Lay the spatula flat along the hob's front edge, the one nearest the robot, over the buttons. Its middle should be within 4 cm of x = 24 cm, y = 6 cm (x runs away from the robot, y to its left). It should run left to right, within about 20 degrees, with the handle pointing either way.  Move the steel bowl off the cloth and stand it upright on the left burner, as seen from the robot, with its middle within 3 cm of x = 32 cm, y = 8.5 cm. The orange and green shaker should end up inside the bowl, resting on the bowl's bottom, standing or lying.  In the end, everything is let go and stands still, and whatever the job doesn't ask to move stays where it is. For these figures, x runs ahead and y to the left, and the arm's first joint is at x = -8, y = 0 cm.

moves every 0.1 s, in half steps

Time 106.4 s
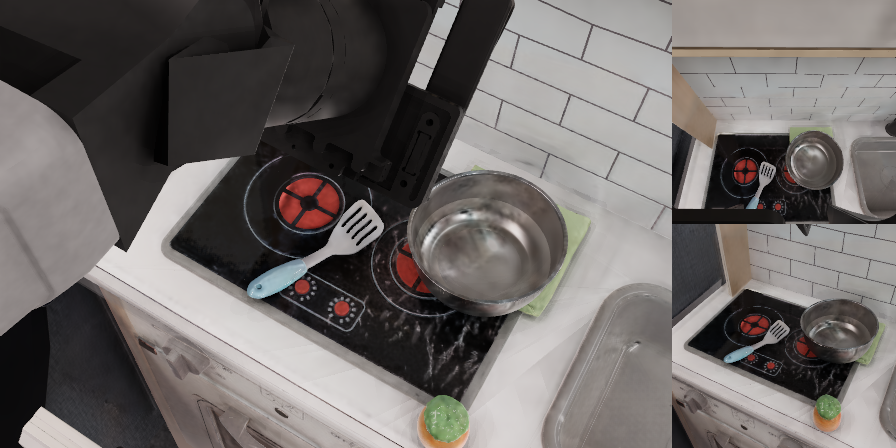C558 R506594323539567562584500446073

R488526505494510506500
R478554507487518515500
R468580510481528521490
R466606506473536527490
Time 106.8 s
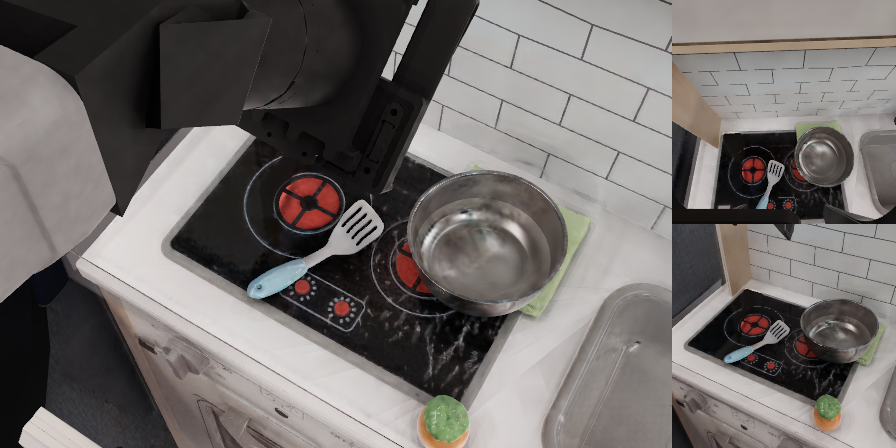C558 R502598326539571559582503442062

R478594495475532523500
R475598487473534523496
R471598483473536523494
R473586483475530521500
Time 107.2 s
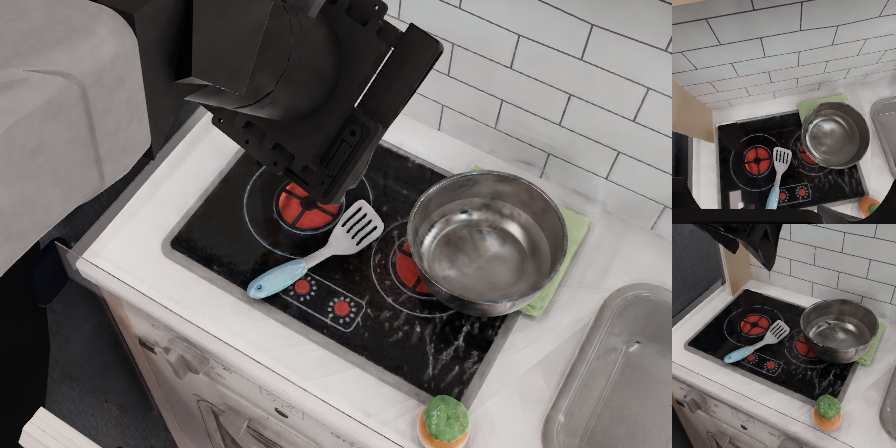C558 R498609328539579548573506432057

R467596484471530524496
R467600482469534526493
R471586481473530519500
R469584482473528519496
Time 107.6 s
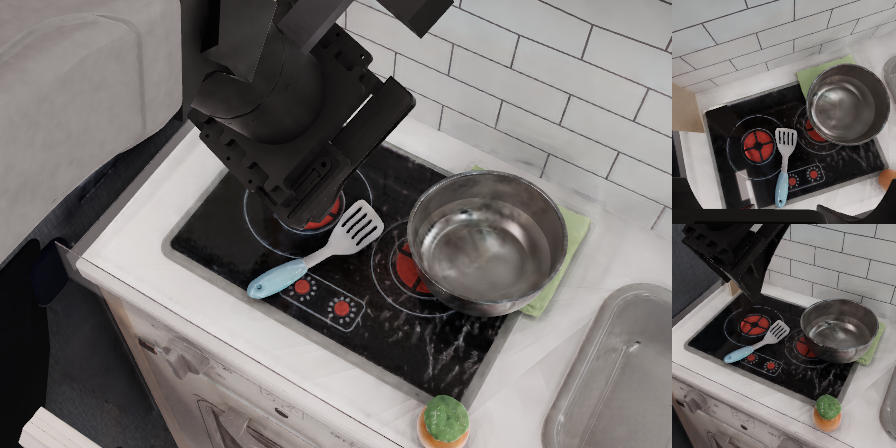C558 R494620329535587535563506423050

R471574481477528517493
R473572483477528517500
R477562481479522515500
R481554481481520513500
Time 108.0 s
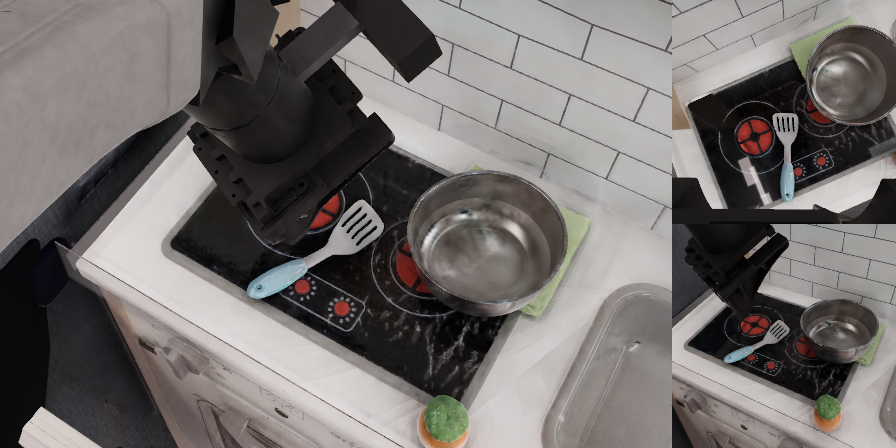C558 R491628330532591526554505416046

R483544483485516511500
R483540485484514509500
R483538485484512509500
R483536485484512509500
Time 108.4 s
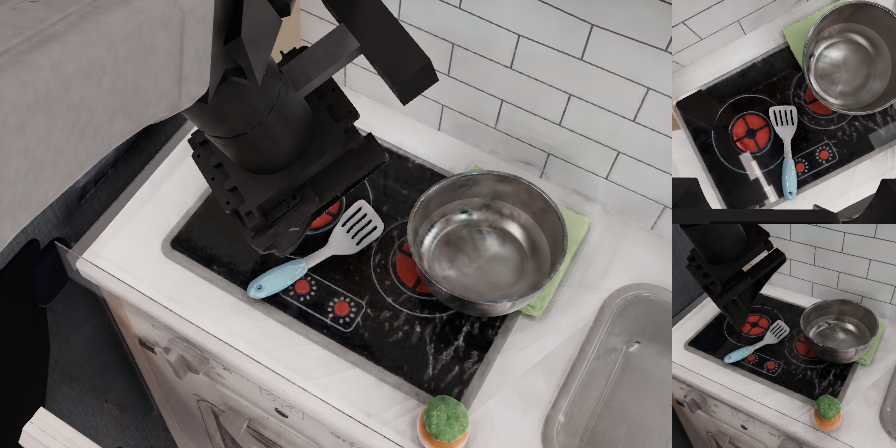C558 R489632330530593521549504413046

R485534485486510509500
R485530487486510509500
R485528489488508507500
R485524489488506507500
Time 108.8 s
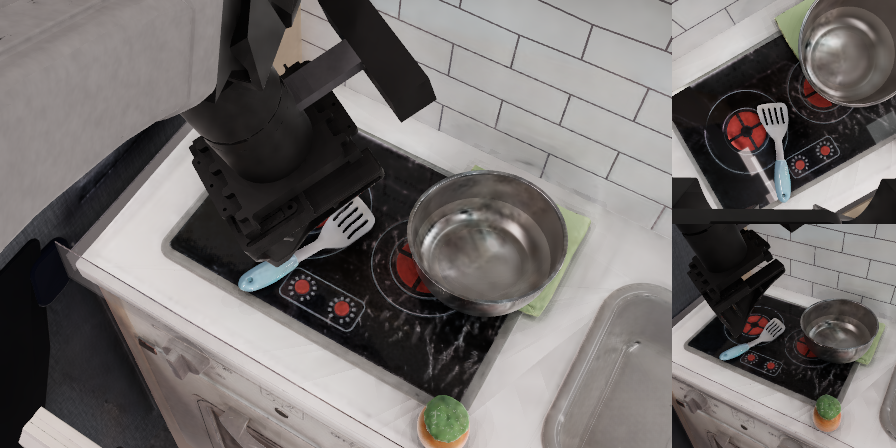C558 R488635329528594518546503411046

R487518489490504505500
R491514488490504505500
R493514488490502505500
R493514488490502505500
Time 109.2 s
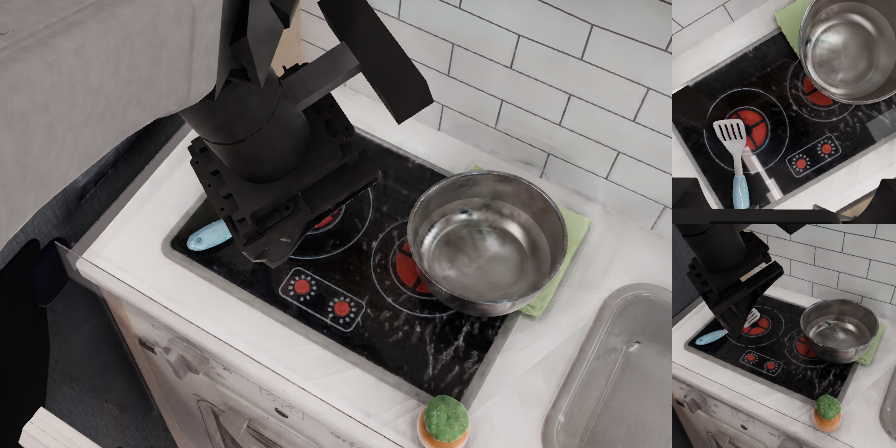C558 R488635329528595517545502411046

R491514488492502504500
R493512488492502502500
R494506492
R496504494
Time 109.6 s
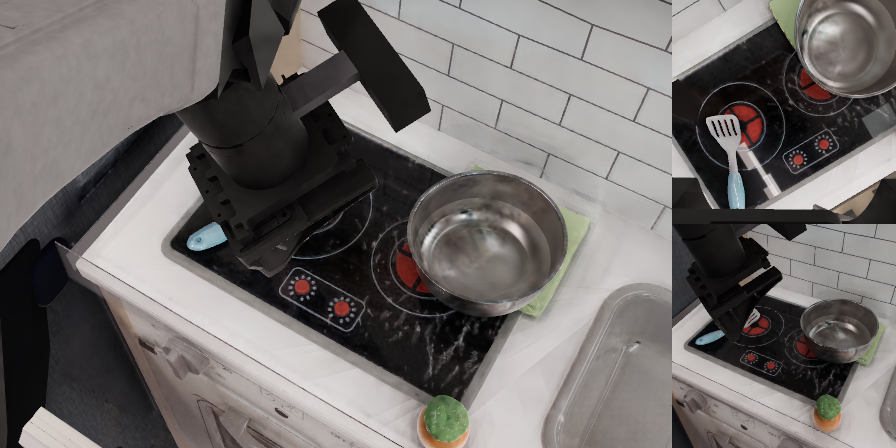C558 R487636328527595513544500410046

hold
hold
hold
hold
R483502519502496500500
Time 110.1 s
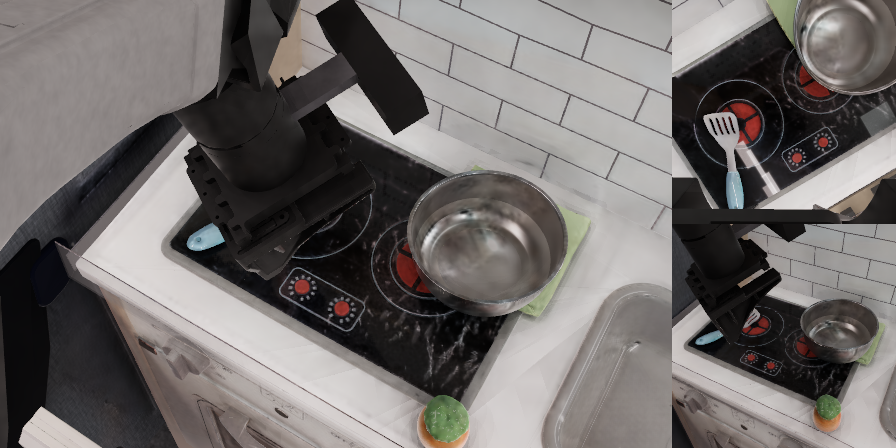C558 R486637328527596513544499410046

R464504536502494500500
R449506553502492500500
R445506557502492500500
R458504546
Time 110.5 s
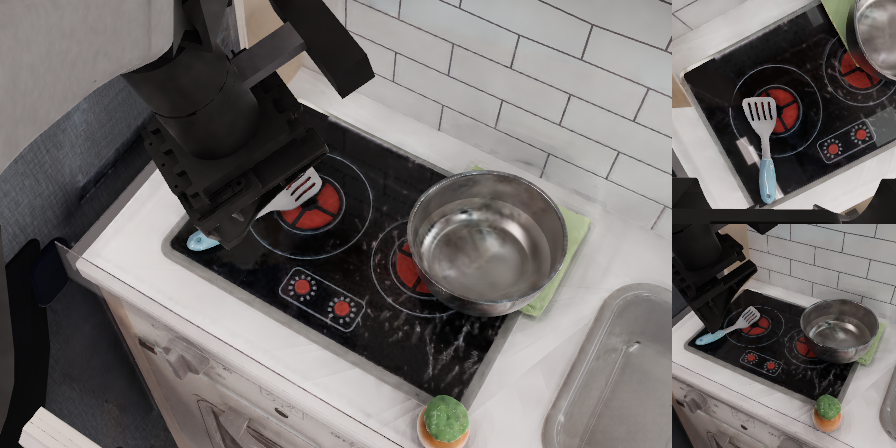C558 R478638336525596515550501413046

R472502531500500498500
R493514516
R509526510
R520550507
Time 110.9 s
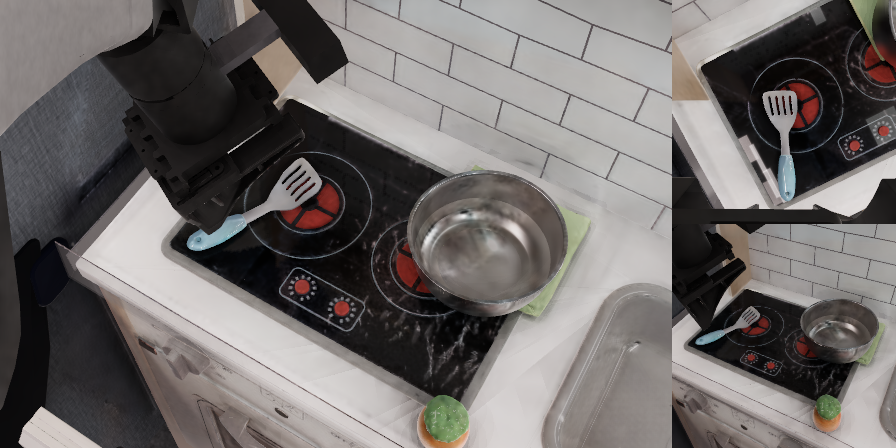C558 R475640339524596514551500414046

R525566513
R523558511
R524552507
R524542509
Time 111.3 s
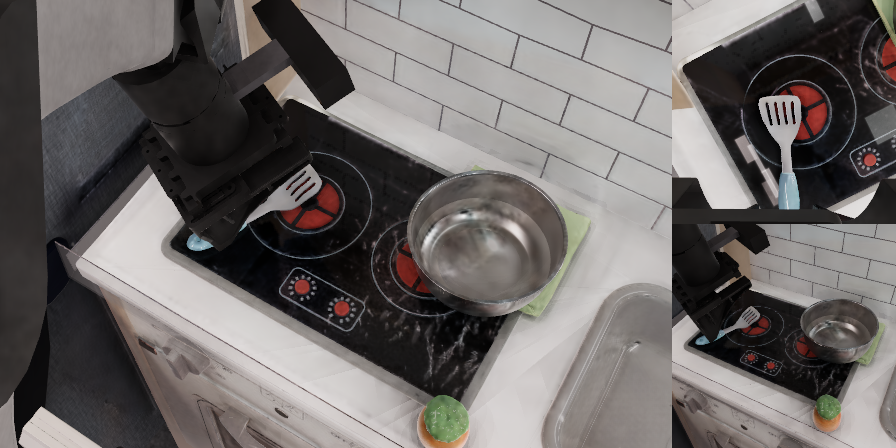C558 R476648340524596513550499413046

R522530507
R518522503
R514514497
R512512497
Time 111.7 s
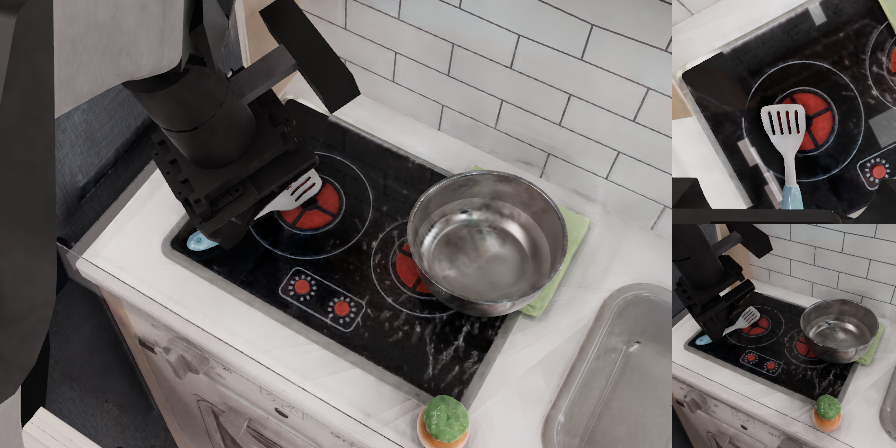C558 R477650342525596515549501413046

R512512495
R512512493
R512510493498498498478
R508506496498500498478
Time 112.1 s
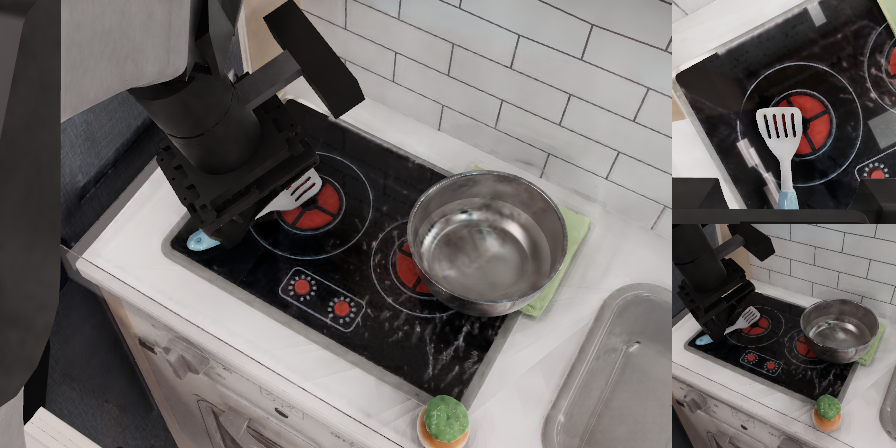C558 R478651341525596515550500413026

R504504498500500498491
R502502500500500498506
hold
hold
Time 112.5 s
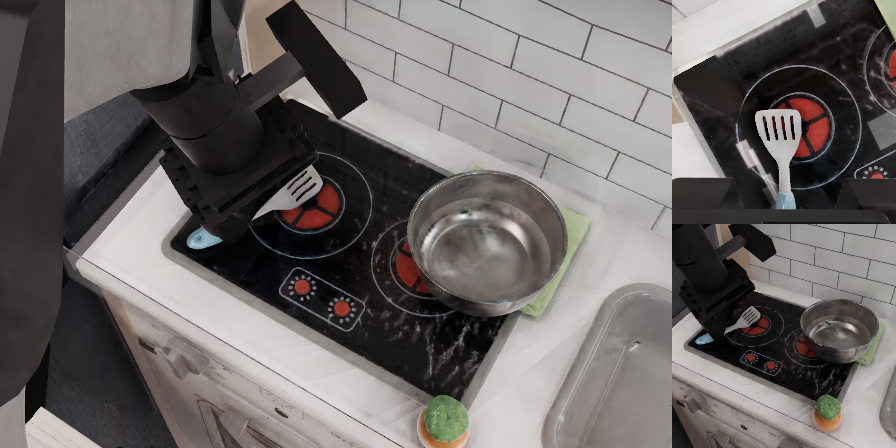C558 R479651341526595515550500413024

hold
hold
hold
R500500498500500500477
R500500498500500500477
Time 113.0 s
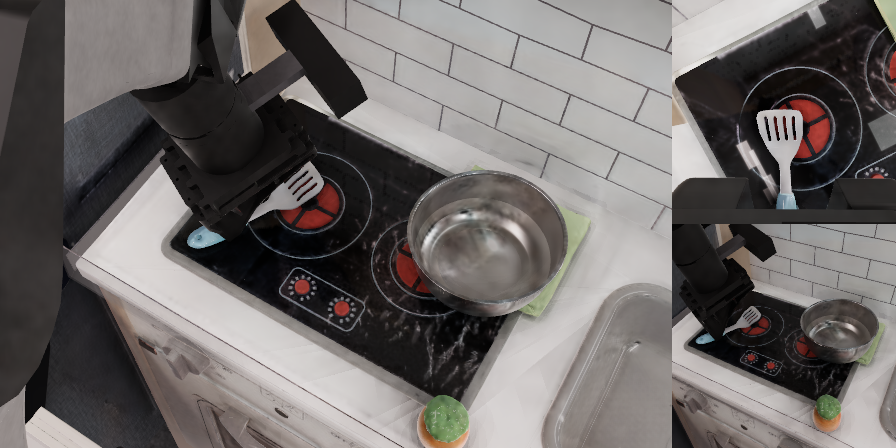C558 R479651342526595515550500413016

R498500496498500500485
R498500496498500500485
R498500496498500500485
R496488494
R492476492
R487458489
R483440487
R485440489
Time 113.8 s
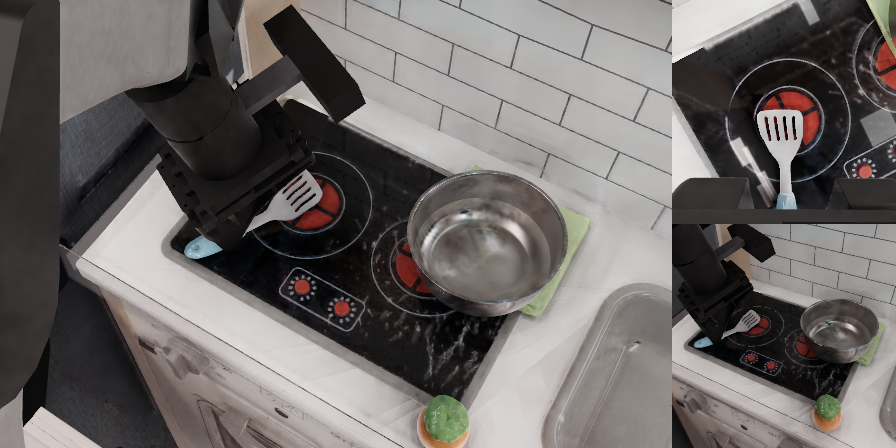C558 R478650338526596511550496413016

R488444507508500502490
R493454518512500501490
R493460520512502501490
R495464520510502501490
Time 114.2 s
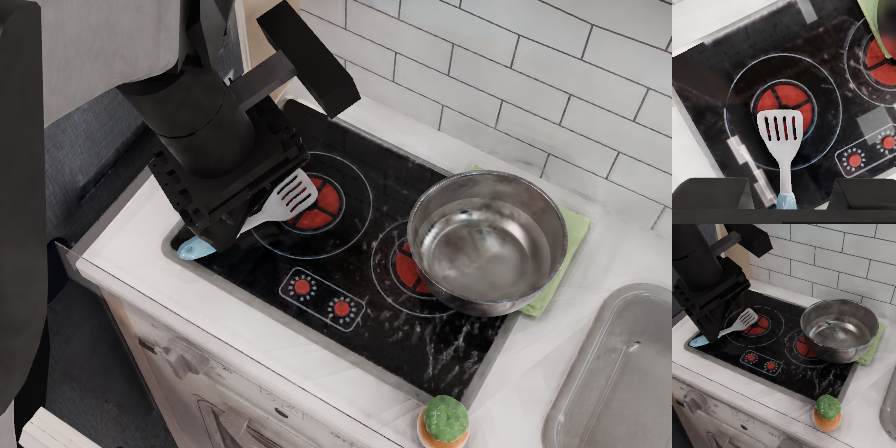C558 R478648337526596510550495414016

R495464522512502501490
R495466522512500501490
R493476516510500501490
R492490508
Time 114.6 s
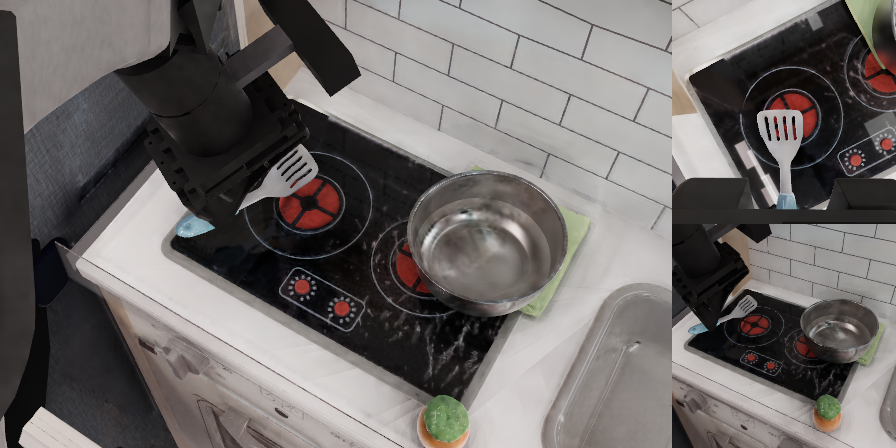C558 R478643340527595515550500413016

R494502500
R496506498
R498506498
R498506498
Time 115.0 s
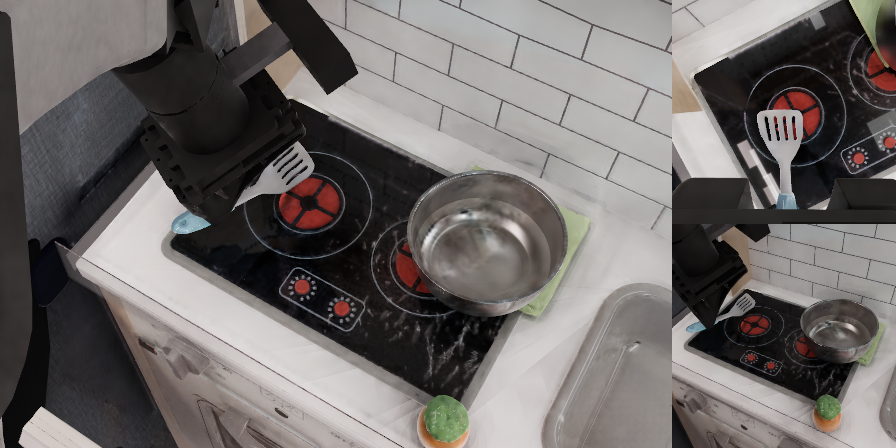C558 R477643340526595516550500413016

R500506498
R500506498
R502506498
R502506498
R502506498
R502506498
R506506494498484500490
R511506487498468500490
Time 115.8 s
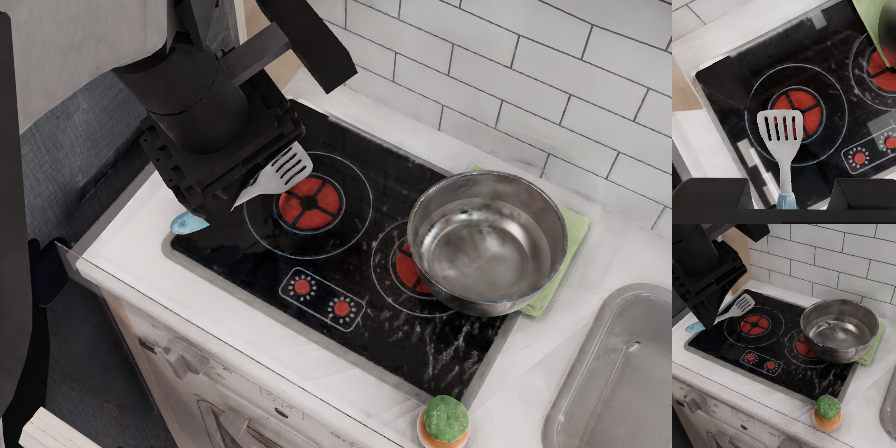C558 R477643340525595516553500415016

R515506485498454500490
R521502483500448500490
R525494487504444498490
R526486491508442498490
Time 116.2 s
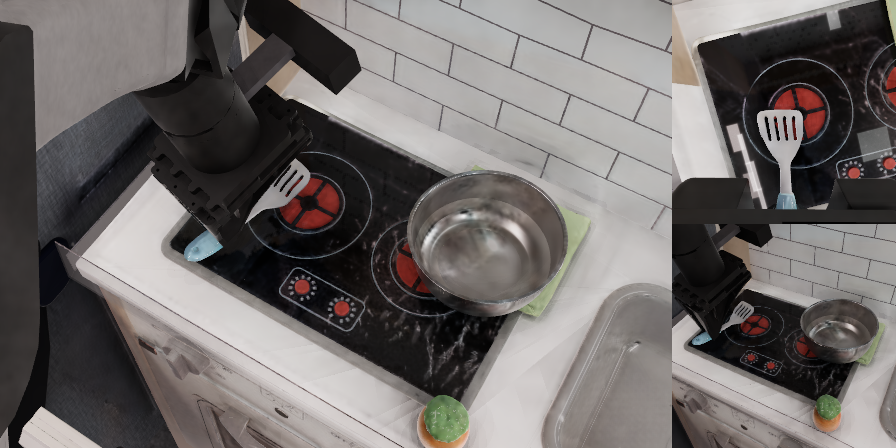C558 R479645336520596518570499429016

R524484493508440498490
R524486493508440498490
R524490493506438498490
R523492489506438498490
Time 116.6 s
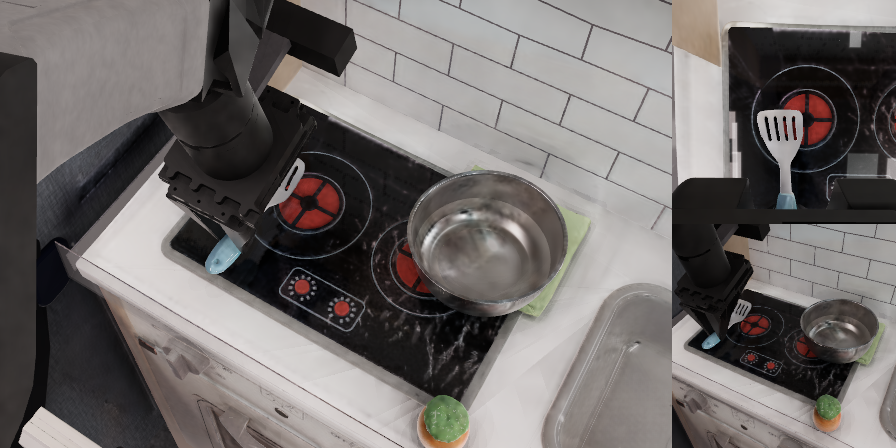C558 R482645334513596523587500451016

R523490489506438498490
R523490489508440498490
R523488489508438498490
R523490489508438498490
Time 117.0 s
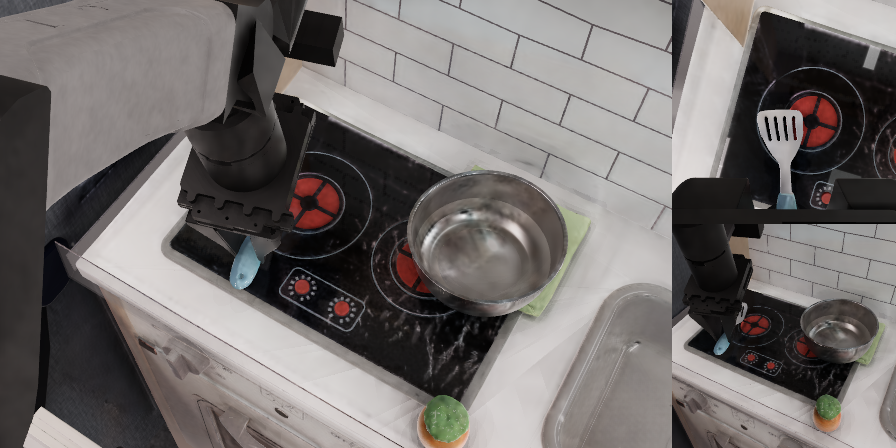C558 R485645332505596526597501476016

R521490489506438498490
R521492487506438498490
R521492485506438500490
R519492479504438500490
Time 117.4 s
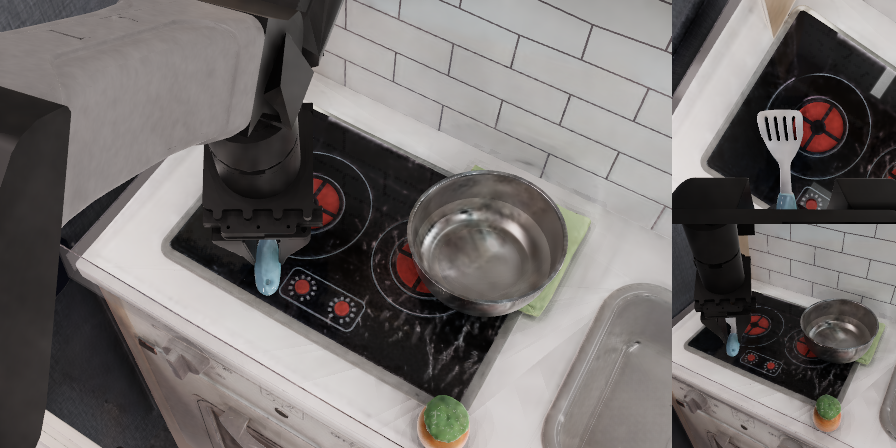C558 R489645331497596528600502504016

R519492477502440500490
R515492475502438500490
R515492475502438500490
R517492475502438500490
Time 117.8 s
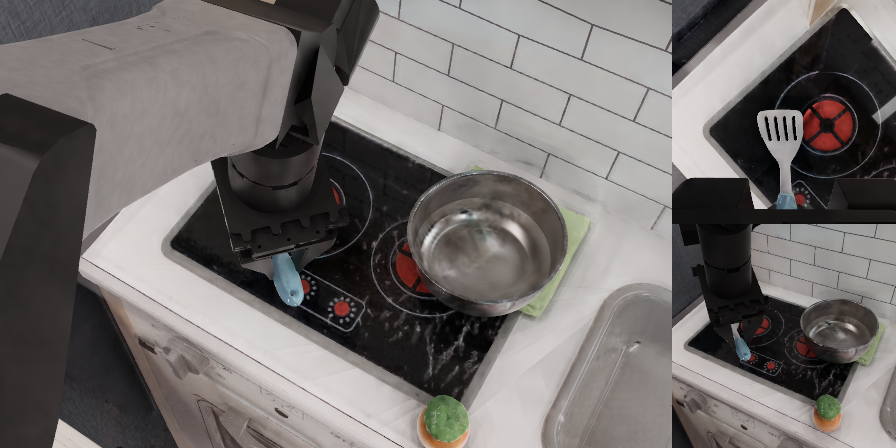C558 R491645329489596526595503531016

R517494475502438498490
R517496477502438498490
R515500481504438500490
R515504481502440500490
